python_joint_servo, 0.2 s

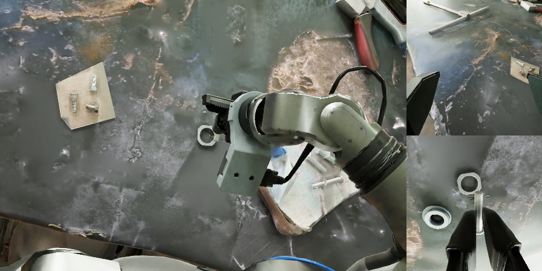R joints -138 -40 115 1 22 -37 64, 237 -13 67, 1 0 -100, -13 99 0, 7. L joints 26 54 82 -6 -40 43 -85, 162 341 136, 83 -48 -28, -49 -87 4, 82. Camera 72 245 705, 21 -34 -92, 27 -88 39
right.servo_j([-2.415, -0.698, 2.000, 0.020, 0.380, -0.646, 1.109])
right.gripper.move(0.007)
left.servo_j([0.456, 0.936, 1.434, -0.110, -0.706, 0.750, -1.488])
left.gripper.move(0.082)

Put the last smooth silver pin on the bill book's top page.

right.servo_j([-2.421, -0.846, 2.054, -0.056, 0.319, -0.712, 1.131])
right.gripper.move(0.000)
